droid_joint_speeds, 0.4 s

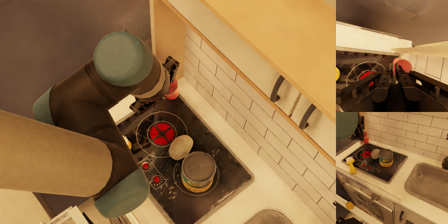R joints -189 -85 144 -170 -75 -108, 443 129 68, 38 20 -90, 90 16 41, 6. Camera 156 -264 814, 31 40 -86, 79 -61 0

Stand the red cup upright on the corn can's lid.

[-0.01, -0.07, 0.00, 0.07, 0.00, -0.01, 1.00]
